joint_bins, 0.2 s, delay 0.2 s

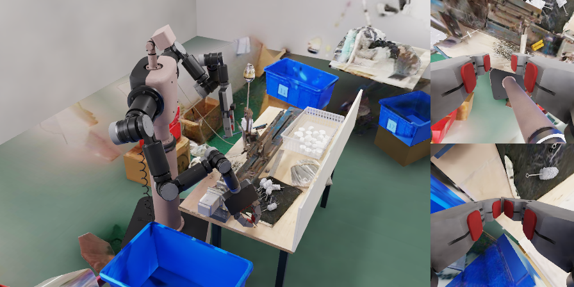R joints -71 72 -122 103 24 -86 95, 503 -359 38, 32 19 -93, 81 45 37, 11. L joints -133 -107 147 -113 -36 133 -80, 358 144 209, 14 -15 -98, -15 -98 13, 54. Camera 457 -1623 1346, -8 82 -56, 99 10 0

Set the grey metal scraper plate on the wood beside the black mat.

127 128 128 127 127 129 128 27 128 128 128 128 128 128 128 130
